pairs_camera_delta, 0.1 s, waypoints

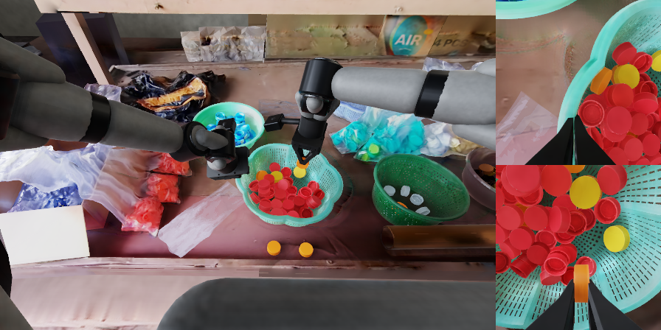R 144 -14 631, -1 71 70, 37 -65 66, 10. L -20 15 650, 32 25 91, 95 -12 -30, 1. Base. Camera 564, 0 -69 -72

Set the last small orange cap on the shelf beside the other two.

R: position x=+0 y=-15 z=-7 rotation rx=+1.0 ry=+0.1 rz=-0.1 grip=-5 | L: position x=+1 y=+0 z=+0 rotation rx=-0.2 ry=+0.6 rz=+0.7 grip=-1 | base forward=+0 left=+0 turn_left=+0.0
